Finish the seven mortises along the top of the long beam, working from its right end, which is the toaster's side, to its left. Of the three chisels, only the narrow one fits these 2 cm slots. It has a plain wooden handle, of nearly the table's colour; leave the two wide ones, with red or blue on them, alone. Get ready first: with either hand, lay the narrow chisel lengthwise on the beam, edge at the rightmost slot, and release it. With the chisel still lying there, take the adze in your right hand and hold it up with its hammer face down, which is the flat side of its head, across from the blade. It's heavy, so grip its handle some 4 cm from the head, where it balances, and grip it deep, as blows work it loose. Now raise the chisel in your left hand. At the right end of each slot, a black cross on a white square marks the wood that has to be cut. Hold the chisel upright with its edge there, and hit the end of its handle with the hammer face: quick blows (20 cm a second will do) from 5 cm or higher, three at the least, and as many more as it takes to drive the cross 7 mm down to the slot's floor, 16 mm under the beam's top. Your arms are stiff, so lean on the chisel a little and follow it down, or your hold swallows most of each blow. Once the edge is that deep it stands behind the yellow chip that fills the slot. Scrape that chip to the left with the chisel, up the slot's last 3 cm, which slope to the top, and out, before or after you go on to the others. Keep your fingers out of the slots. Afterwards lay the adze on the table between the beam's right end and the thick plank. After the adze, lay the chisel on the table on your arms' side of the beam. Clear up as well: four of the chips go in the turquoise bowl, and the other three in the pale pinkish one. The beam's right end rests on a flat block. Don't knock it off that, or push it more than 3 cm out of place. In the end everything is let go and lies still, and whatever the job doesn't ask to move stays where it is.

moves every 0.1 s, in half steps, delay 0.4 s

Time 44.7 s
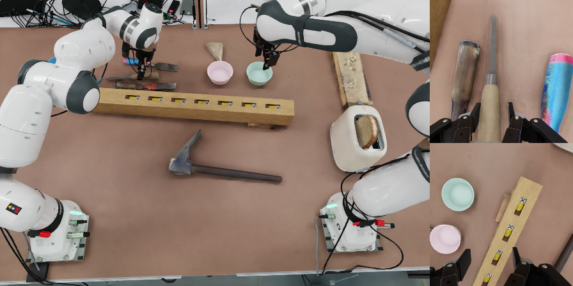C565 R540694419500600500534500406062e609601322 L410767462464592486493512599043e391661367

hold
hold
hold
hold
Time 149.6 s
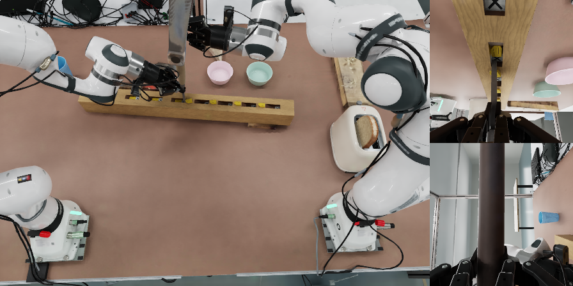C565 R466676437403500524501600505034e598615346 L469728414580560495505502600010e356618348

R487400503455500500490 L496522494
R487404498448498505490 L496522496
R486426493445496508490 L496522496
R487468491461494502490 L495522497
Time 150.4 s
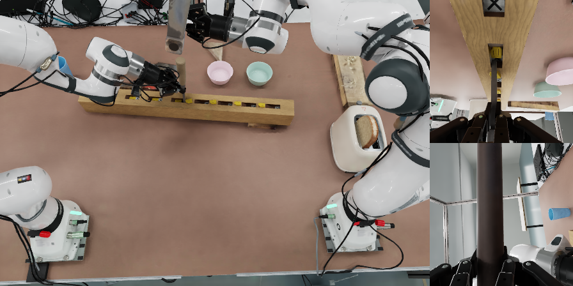C565 R466662438403497525494599489034e598613343 L469729414580560495505502600010e356618349

R490518506496496496490 L495522497
R490514506 L495522497
R491506509 L495522497
R493500510 L495522497
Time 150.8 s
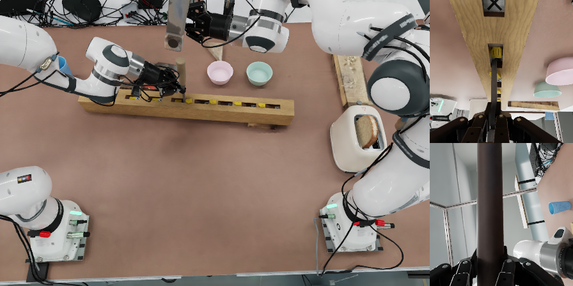C565 R466662437403498524494598483034e599612342 L469729414580560495505502600010e356618349

R492496507 L495522497
R494494504 L495522497
R496498498 L495522497
R496500496 L495522497
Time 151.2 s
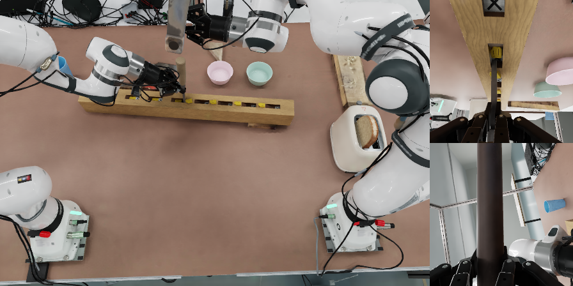C565 R465664437403500523496598481034e598613343 L469729414580560495505502600010e356618349

R498502495 L495522497
R500502496 L495522497
L495522497
L495522497
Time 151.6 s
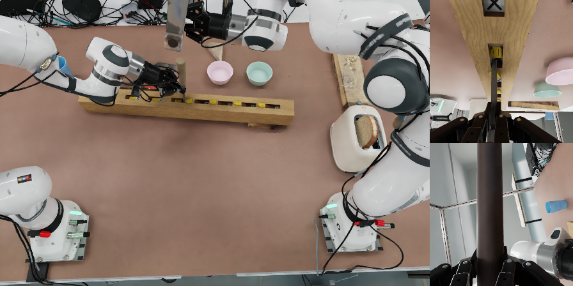C565 R465663438403500523495598482034e598613344 L469729414580560495506502600010e356618349

L495522497
L495522497
R504512500 L495522497
R504524500 L495522497
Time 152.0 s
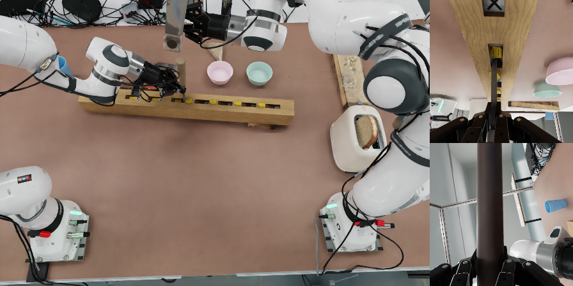C565 R464664438403500523496598481034e598614344 L469729414580560495506502600010e356618349

R503554499515500496490 L495522497
R503580499533500492490 L495522497
R501598498547500490490 L495522497
R502604496554500491490 L495522497
R500602496555500492490 L495522497
R501596498555502494490 L495522497
R504528497526504497490 L495520497
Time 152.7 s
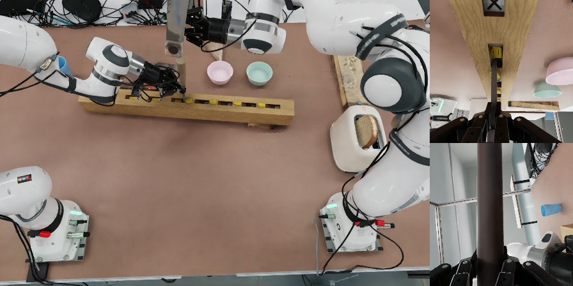C565 R465670438403502523500599490034e597615346 L469729414580560495506502600010e356618349

R506486496497506496490 L495520497
R506444496474506498490 L495520497
R506396496458504503490 L495520497
R506396492453502508466 L495520497
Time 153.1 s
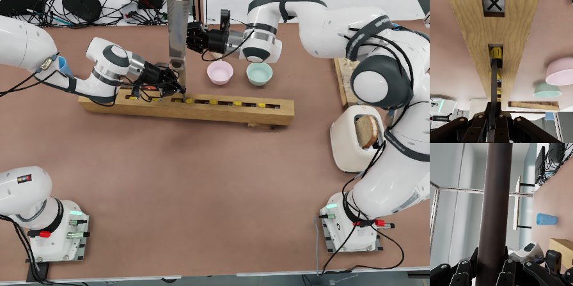C565 R464679438402498521500599512035e595619350 L469729414580560495506502600010e356618349

R505414487449500512467 L495520497
R505454485464500509467 L495520497
R506490488479500503490 L495520497
R506510492491500500490 L495520497
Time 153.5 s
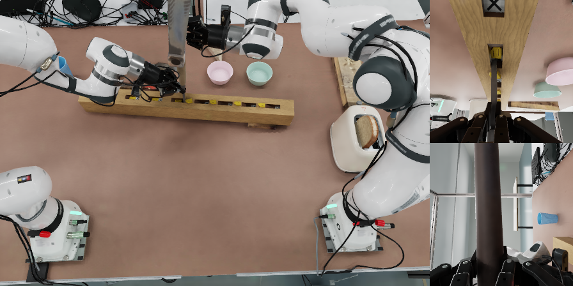C565 R464673439403500523500600500033e596617348 L469729414580560495505502600010e356618349

R507514495 L495520497
R507510495 L495520497
R507506495 L495520497
R507502495 L495520497
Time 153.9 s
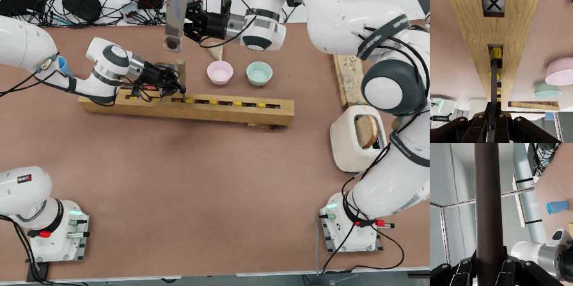C565 R464663438403500523496598483033e597614344 L469729414580560495505502600010e356618349

R506500496 L495520497
R504498497 L495520497
R502496496 L495520497
R502496496 L495520497
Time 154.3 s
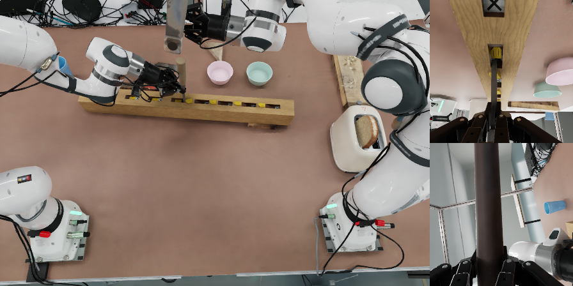C565 R464665438403501523496598482033e597614344 L469729414580560495505502600010e356618349

R500496496 L495520497
R502496496 L495520497
R502504496 L495520497
R502512496 L495520497
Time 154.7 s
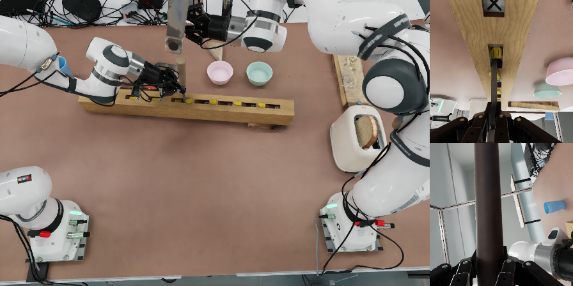C565 R464665438403501523496598481033e597614344 L469729414580560495506502600010e356618349

R501542498517500497490 L495520497
R503568499535500493490 L495520497
R501590503547500490490 L495520497
R500604509552502490490 L495520497
R497608514554502491490 L495520497
R495606515554504491490 L495520497
R495536515521506497490 L493520496
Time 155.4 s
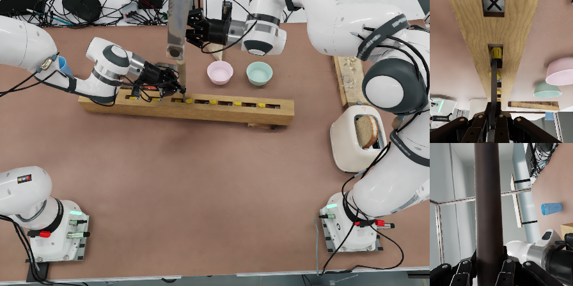C565 R465670436402501522499600490033e597614345 L469729414580560495506502600010e356618349

R495488513493508496490 L493520496
R495446513471508499490 L493520496
R495400513456506502490 L493520496
R494402508450504506490 L493520496
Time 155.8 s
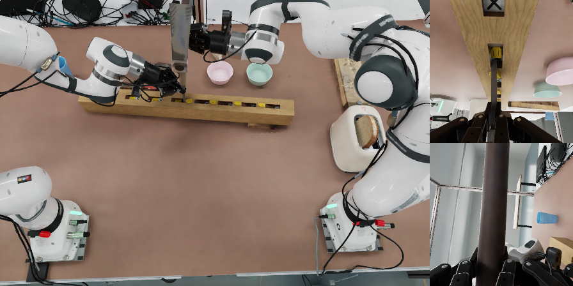C565 R465678436402497520500599514035e596617349 L470729414580560495506502600010e356618349

R492422503446502509490 L493520496
R493460501463502506490 L493520496
R496496504479502503490 L493520496
R495514509489502499490 L493520496
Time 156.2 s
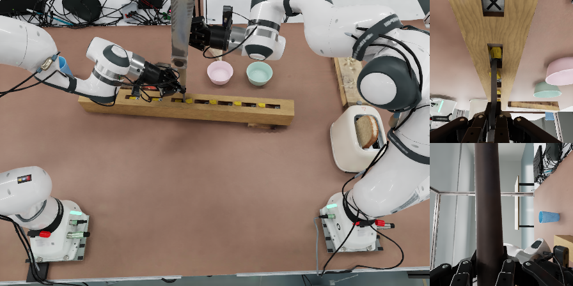C565 R466672437402499522499600501033e597615347 L470729414580560495506502600010e356618349

R497518510492504498490 L493520496
R496516512495502497490 L493520496
R496512512 L493520496
R495508511 L493520496
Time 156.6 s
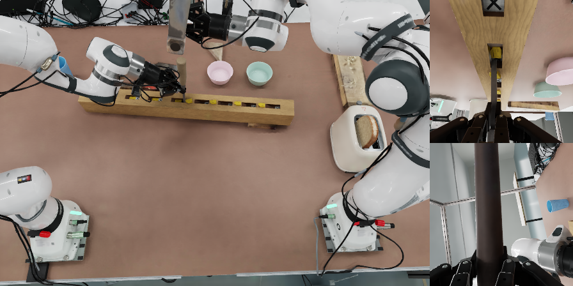C565 R465662436402499522495599484033e598612343 L470729414580560495506502600010e356618349

R494504508 L493520496
R494500508 L493520496
R495496506 L493520496
R494496504 L493520496
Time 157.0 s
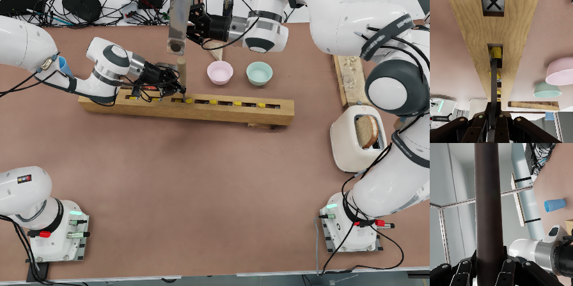C565 R465664437403500522496598482033e598613343 L470729414580560495506502600010e356618349

R495496502 L493520496
R496500498 L493520496
R497502496 L493520496
R497502496 L493520496
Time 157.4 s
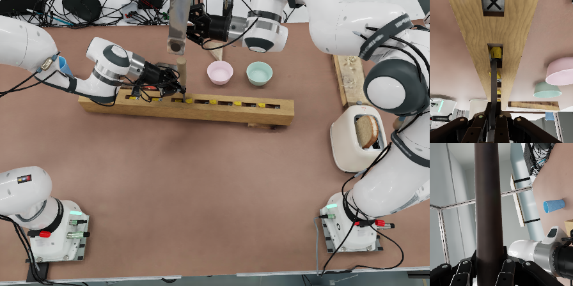C565 R465665438403501523496598481033e598613344 L470729414580560495506502600010e356618349

L493520496
L493520496
L493520496
L493520496
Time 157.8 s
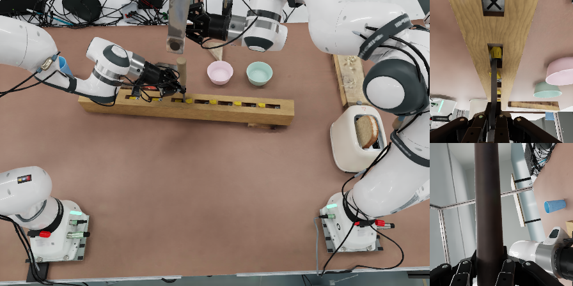C565 R465664438403501523496598481033e598613344 L470729414580560495506502600010e356618349

L493520496
R502508501 L493520496
R502518501 L493520496
R502546501517502497490 L493520496
R502572501534502495490 L493520496
R502594501547500490490 L493520496
R503602499554500491490 L493520496
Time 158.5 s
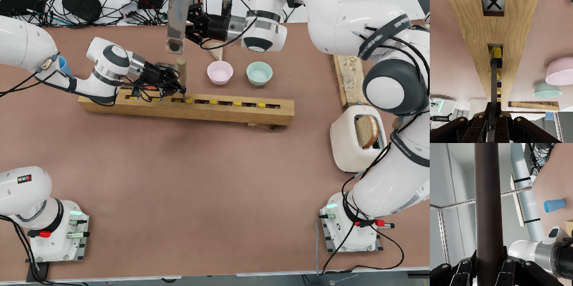C565 R464665438403501523496598481033e597614344 L470729414580560495506502600010e356618349

R505602498555502492490 L493520496
R505596498556502495490 L493520496
R509532496526504497490 L492520498
R510486494497504496465 L493520496
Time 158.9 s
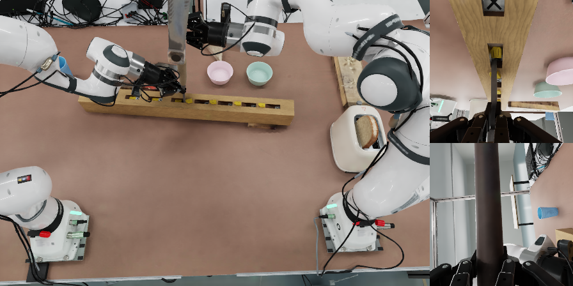C565 R464675438402503522502600496033e596616347 L470729414580560495506502600010e356618349

R512444495474506498465 L493520496
R512398495458504503465 L493520496
R509398491452502507466 L491520495
R509416487447502511467 L491520495
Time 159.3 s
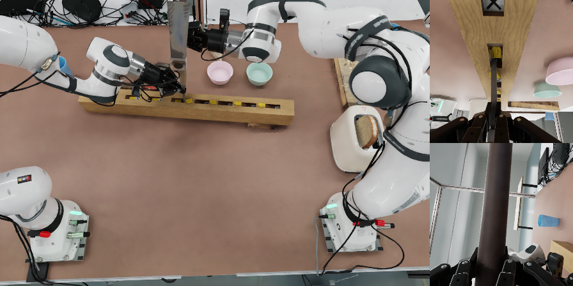C565 R463678438402497521500599514035e595619350 L470729414580560495506501600010e356618349

R510454485464502509467 L491520495
R510490485480500503490 L491520495
R510510489491500500490 L491520495
R513514491 L491520495
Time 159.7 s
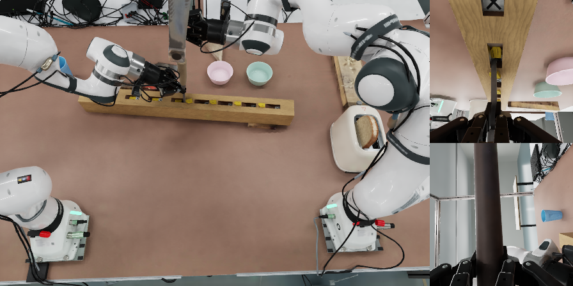C565 R463668440403500523498600493033e596616347 L470729414580560495506501600010e356618349

R511510492 L491520495
R511506492 L491520495
R510502494 L491520495
R510500494 L491520495
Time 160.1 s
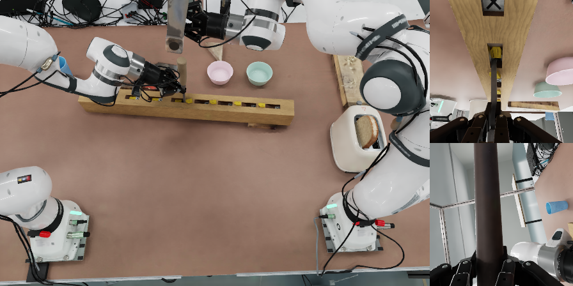C565 R463663439403500523496598482033e596614344 L470729414580560495506501600010e356618349

R507496495 L491520495
R505494494 L491520495
R503492495 L491520495
R501492494 L491520495
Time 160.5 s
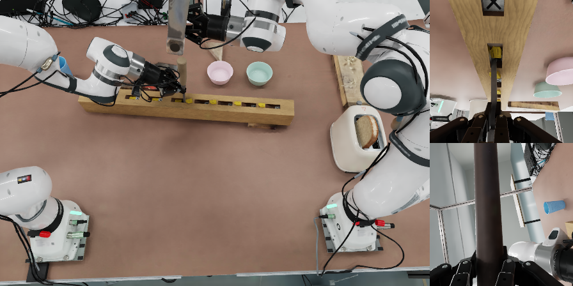C565 R464665438403501523496598481033e597614344 L470729414580560495506501600010e356618349

R500494496 L491520495
R501496498 L491520495
L491520495
L491520495
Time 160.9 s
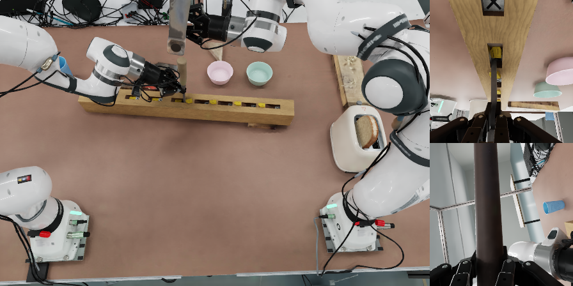C565 R465665438403501523496598481033e597614344 L470729414580560495506501600010e356618349

R501510503 L491520495
R501518503 L491520495
R500546504517500497490 L491520495
R500572504534500495490 L491520495
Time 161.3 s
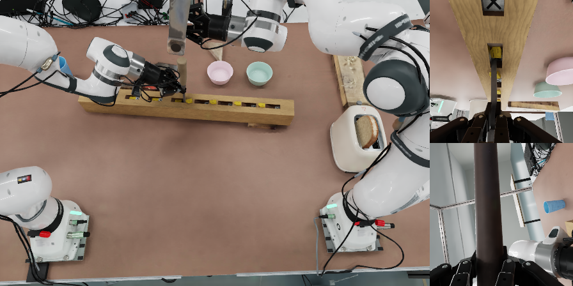C565 R465664437403501523496598481033e597613343 L470729414580560495506501600010e356618349

R496594507547502490490 L491520495
R495608513552502490490 L491520495
R494612517554504491490 L491520495
R489610517554504491490 L491520495
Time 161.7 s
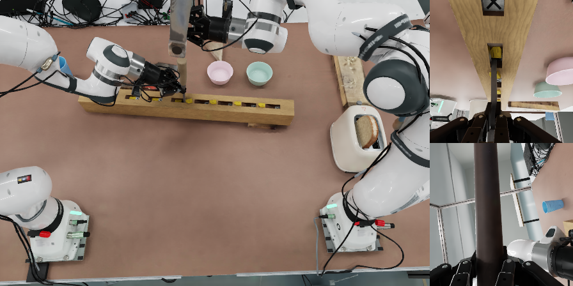C565 R465667436402501522498599485033e597613344 L470729414580560495506501600010e356618349

R488538514522504496490 L491520495
R491490513494506495490 L491520495
R491448513471506496490 L491520495
R492400512457504501490 L491520495
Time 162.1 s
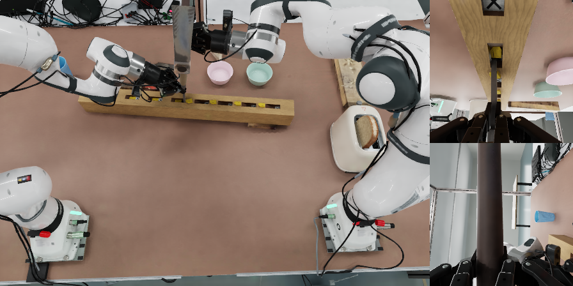C565 R466678436402499521501600510034e596616348 L470729414580560495506501600010e356618349

R490402506451502504490 L491520495
R490424502447502507490 L491520495
R490464502464502504490 L491520495
R491500504478500500490 L491520495
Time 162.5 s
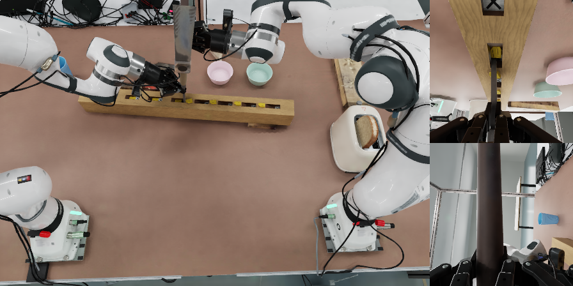C565 R466676437402498522499600507033e596616347 L470729414580560495506501600010e356618349

R492520507490500497490 L491520495
R493524510493500496490 L491520495
R492520512 L491520495
R492516512 L491520495
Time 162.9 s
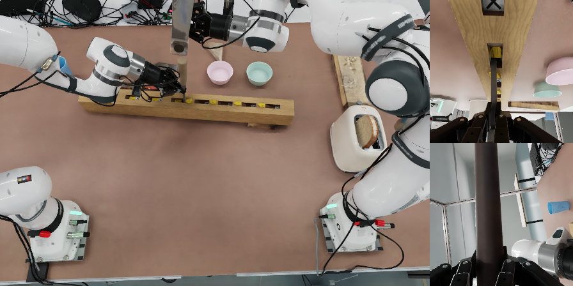C565 R466662437403498523495599485033e598612342 L470729414580560495506501600010e356618349

R492510512 L491520495
R492504512 L491520495
R491498509 L491520495
R492496507 L490520497
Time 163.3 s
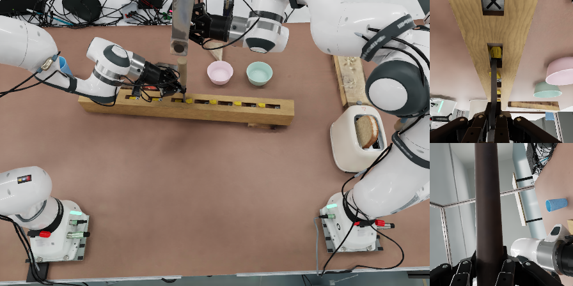C565 R466664436403499522495598482033e598612342 L470729414580560495506501600010e356618349

R495496502 L490520497
R496498498 L491520495
L490520497
L490520497
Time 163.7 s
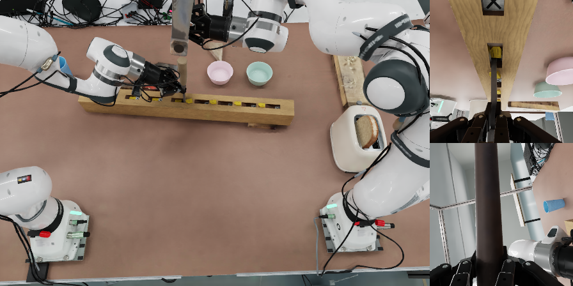C565 R465665438403500523496598481033e598613343 L470729414580560495506501600010e356618349

L490520497
L490520497
R501512498 L490520497
R501522498 L490520497
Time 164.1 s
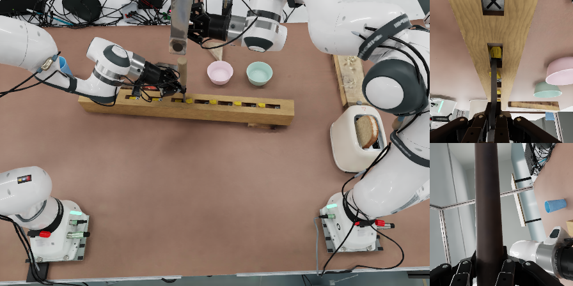C565 R465664438403500523496598481033e597614344 L470729414580560495506501600010e356618349

R501550498518500496490 L490520497
R501576498535500493490 L490520497
R502596496550500490490 L490520497
R502604496555500490490 L490520497
R504604497555502492490 L490520497
R504596500555502492490 L490520497
R507532499527504496490 L490520497
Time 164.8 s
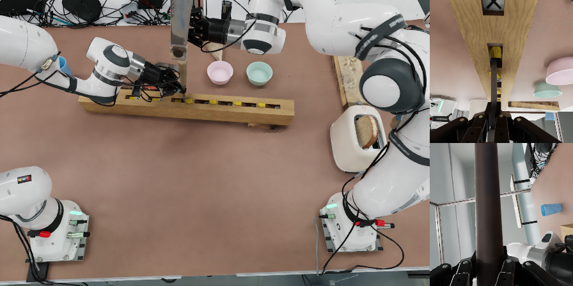C565 R464671438403502522499599489033e596615346 L470729414580560495506501600010e356618349

R512488499497506496465 L490520497
R512444499474506498465 L490520497
R512396499460506504465 L490520497
R512396495453504508467 L490520497
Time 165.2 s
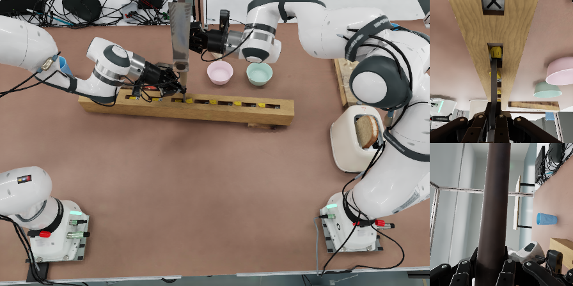C565 R463679438402498521500599512035e595619350 L470729414580560495506501600010e356618349

R510414489449502512467 L490520497
R509452487465500507467 L490520497
R510488489480500503490 L490520497
R510508494491500500490 L490520497
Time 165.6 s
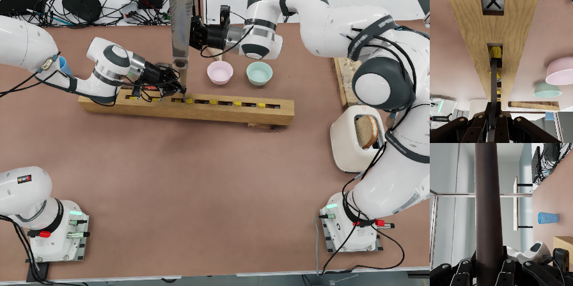C565 R463673439403500523500600500033e595617348 L470729414580560495506501600010e356618349

R512512495 L490520497
R511510496 L490520497
R511506496 L490520497
R511504496 L490520497
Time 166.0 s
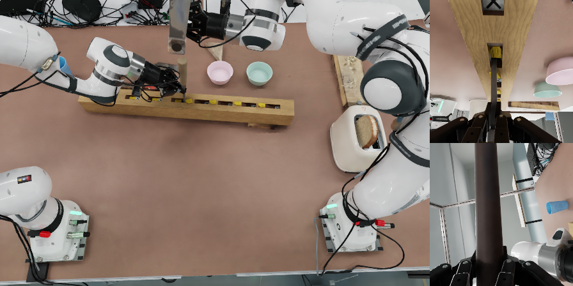C565 R463663438403500523496598483033e596614344 L470729414580560495506501600010e356618349

R510500498 L490520497
R506496496 L490520497
R504494496 L490520497
R501492494 L490520497
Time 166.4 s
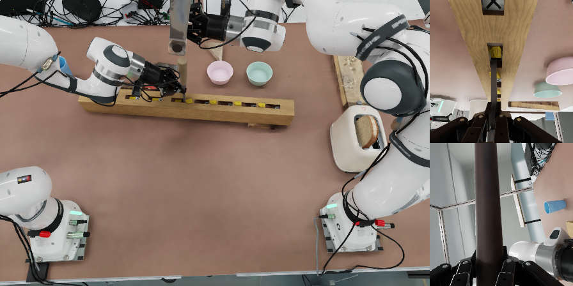C565 R464665438403501523496598481033e597614344 L470729414580560495506501600010e356618349

R501492494 L490520497
R501494494 L490520497
R503496495 L490520497
R504498497 L490520497
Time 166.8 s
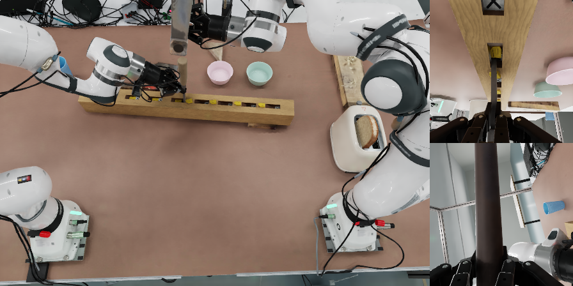C565 R464665439403501524496598481033e597614344 L470729414580560495506501600010e356618349

L490520497
L490520497
R501500503 L492506498
R498498504 L494492499
